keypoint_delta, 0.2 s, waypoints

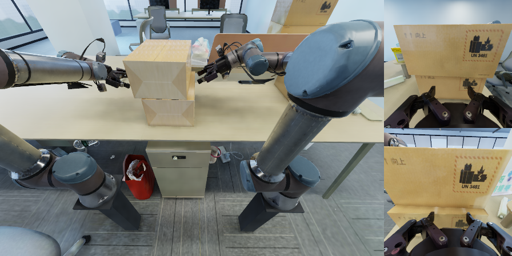R 32 338 737, -87 50 4, 4 0 100, 87. L -309 349 708, 92 39 0, 0 0 -100, 88. Camera 514, 0 69 72, 100 0 0

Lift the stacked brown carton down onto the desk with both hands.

R503523500499500496500500505 L495502494501500504498500504
